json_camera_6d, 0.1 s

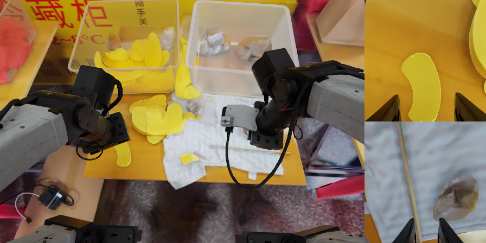R 185 38 520, -1 38 93, 21 -90 37, 22. L -179 44 538, -2 23 97, 93 -35 11, 49. Camera 551, -2 -45 -89
{"right": {"position": [0.185, 0.038, 0.520], "rotation": [-0.978, -0.198, 0.071, 0.210, -0.904, 0.373], "gripper": 0.022}, "left": {"position": [-0.179, 0.044, 0.538], "rotation": [-0.368, -0.906, 0.210, 0.929, -0.354, 0.105], "gripper": 0.049}}

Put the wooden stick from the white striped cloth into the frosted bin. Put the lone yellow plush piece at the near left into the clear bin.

{"right": {"position": [0.182, 0.043, 0.530], "rotation": [-0.989, -0.138, 0.059, 0.150, -0.911, 0.384], "gripper": 0.022}, "left": {"position": [-0.177, 0.047, 0.547], "rotation": [-0.374, -0.905, 0.205, 0.927, -0.356, 0.116], "gripper": 0.049}}
